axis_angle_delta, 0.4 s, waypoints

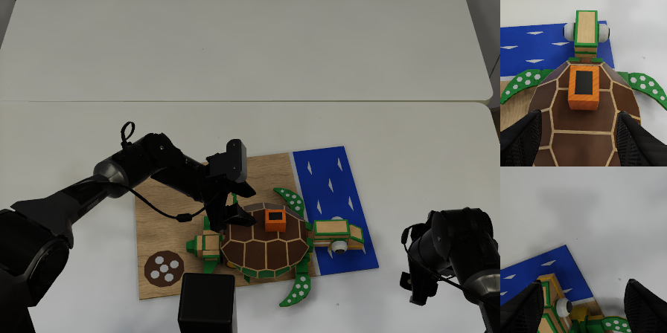R 217 -275 175, 24 3 -97, -94 25 -23, 54. L 319 3 169, 6 -69 -72, -100 -9 0, 51. Camera -239 -34 1082, 58 3 -82, 6 -100 0

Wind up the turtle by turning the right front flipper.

right position: 0.0 0.0 0.0; rotation: -0.95 -0.23 0.23 0.2; gripper: 5.5
left position: 0.1 -1.2 -0.4; rotation: -0.94 -0.19 -0.27 1.1; gripper: 5.1
